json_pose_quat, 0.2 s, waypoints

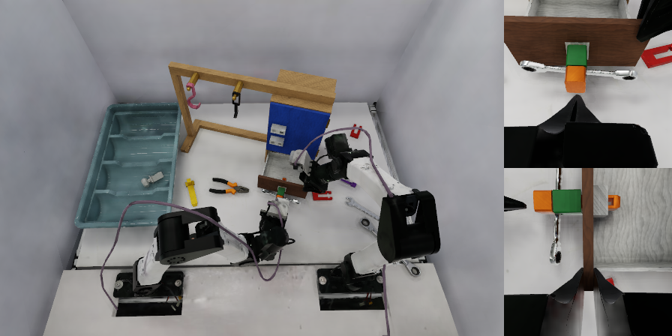R 285 -188 91, 18 61 -78, 96 -28 0, 10. L 226 -94 63, 94 -28 -16, -28 -96 3, 0. Camera -167 10 942, 53 -2 -85, -2 -100 1
{"right": {"position": [0.285, -0.188, 0.091], "rotation": [0.201, -0.753, -0.566, -0.267], "gripper": 0.010}, "left": {"position": [0.226, -0.094, 0.063], "rotation": [0.104, 0.756, -0.100, 0.639], "gripper": 0.000}}

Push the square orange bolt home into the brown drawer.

{"right": {"position": [0.285, -0.189, 0.091], "rotation": [0.201, -0.754, -0.566, -0.268], "gripper": 0.000}, "left": {"position": [0.225, -0.091, 0.057], "rotation": [0.094, 0.760, -0.105, 0.635]}}
